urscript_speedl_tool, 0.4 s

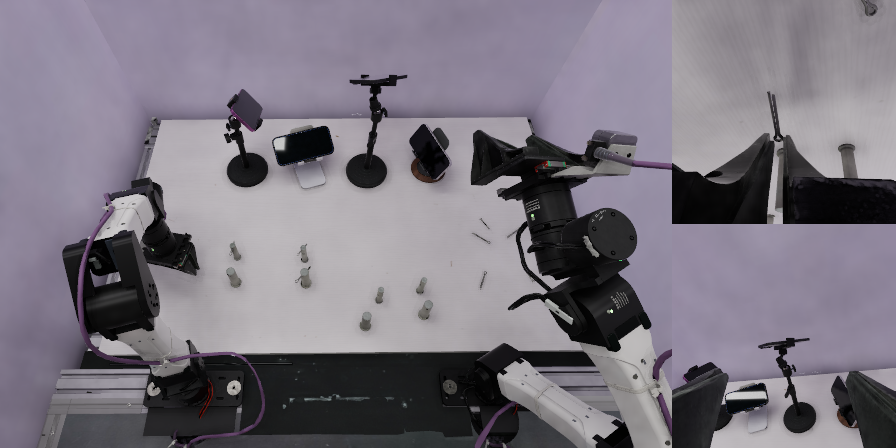R 246 464 423, -10 -28 96, 93 30 19, 86. L -335 912 438, -1 100 -3, 20 3 98, 6. Camera 960, 0 85 52, 100 0 0

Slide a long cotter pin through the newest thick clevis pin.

speedl(in_tool([0.000, 0.000, 0.000, 0.00, 0.00, 0.00]), a=5) # right
rq_move(0) # right
speedl(in_tool([-0.040, -0.030, -0.007, -0.01, 0.00, 0.69]), a=5) # left
rq_move(255) # left
